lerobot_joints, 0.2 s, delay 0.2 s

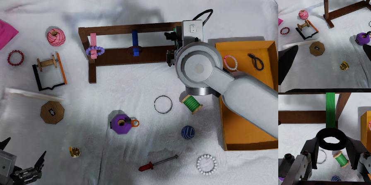R joints 2 62 -41 95 126 -35 78, 584 -45 268, 47 5 -88, 11 -99 1, 39. L joints 120 -68 -70 -138 -26 27 28, 304 332 278, 80 -21 -57, -29 -96 -4, 98. Camera 146 40 1229, 32 2 -95, 7 -100 0
{"right_j1.pos": 2.1, "right_j2.pos": 62.0, "right_j3.pos": -41.1, "right_j4.pos": 94.8, "right_j5.pos": 126.2, "right_j6.pos": -35.1, "right_j7.pos": 77.9, "right_grip.pos": 40, "left_j1.pos": 120.2, "left_j2.pos": -67.7, "left_j3.pos": -70.5, "left_j4.pos": -137.5, "left_j5.pos": -26.0, "left_j6.pos": 27.1, "left_j7.pos": 28.4, "left_grip.pos": 100}

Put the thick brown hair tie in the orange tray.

{"right_j1.pos": 6.5, "right_j2.pos": 59.7, "right_j3.pos": -46.6, "right_j4.pos": 97.9, "right_j5.pos": 129.4, "right_j6.pos": -31.1, "right_j7.pos": 76.7, "right_grip.pos": 37, "left_j1.pos": 120.2, "left_j2.pos": -67.7, "left_j3.pos": -70.5, "left_j4.pos": -137.5, "left_j5.pos": -26.0, "left_j6.pos": 27.1, "left_j7.pos": 28.4, "left_grip.pos": 100}
